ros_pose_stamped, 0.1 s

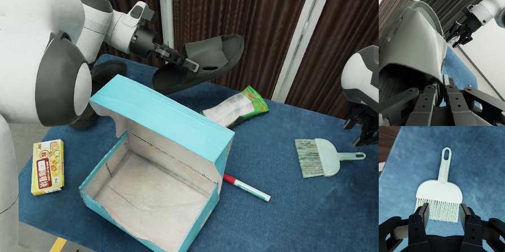R 675 -190 140, -6 5 -100, -81 -59 2, 42. L 651 243 204, 9 -95 -28, -63 -28 72, 6. Camera 109 -9 859, 48 23 -84, 43 -90 0
right_pose: {position: {x: 0.6755, y: -0.1904, z: 0.1403}, orientation: {x: -0.890, y: 0.454, z: 0.039, w: 0.009}}
right_gripper: {position: 0.0420}
left_pose: {position: {x: 0.6509, y: 0.2428, z: 0.2045}, orientation: {x: 0.763, y: -0.245, z: 0.237, w: 0.550}}
left_gripper: {position: 0.0057}

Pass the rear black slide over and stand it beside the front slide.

right_pose: {position: {x: 0.6894, y: -0.2119, z: 0.1090}, orientation: {x: -0.861, y: 0.508, z: 0.004, w: 0.003}}
right_gripper: {position: 0.0422}
left_pose: {position: {x: 0.6413, y: 0.2665, z: 0.1920}, orientation: {x: 0.798, y: -0.148, z: 0.243, w: 0.532}}
left_gripper: {position: 0.0000}
